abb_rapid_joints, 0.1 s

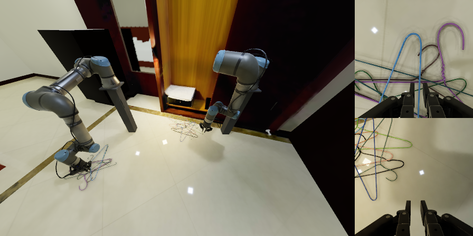R joints -308 -167 -118 13 84 -187, -215 -268 269, 11 3 -99, -51 -85 -8, 20. L joints -277 -192 -67 -13 90 -45, -559 846 77, 1 0 -100, -61 79 -1, 17. Camera -891 -8 1075, 73 2 -68, 3 -100 0
T_ROB_R: MoveAbsJ [-307.8,-167.3,-118.0,13.1,84.2,-186.9], vmax, fine, tool0;
T_ROB_R: g_MoveTo 19.9;
T_ROB_L: MoveAbsJ [-277.3,-192.0,-67.1,-12.7,89.6,-45.3], vmax, fine, tool0;
T_ROB_L: g_MoveTo 17.0;

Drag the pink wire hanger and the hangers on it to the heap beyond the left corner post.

T_ROB_R: MoveAbsJ [-303.3,-163.9,-122.3,13.8,84.4,-182.4], vmax, fine, tool0;
T_ROB_R: g_MoveTo 20.1;
T_ROB_L: g_MoveTo 17.5;
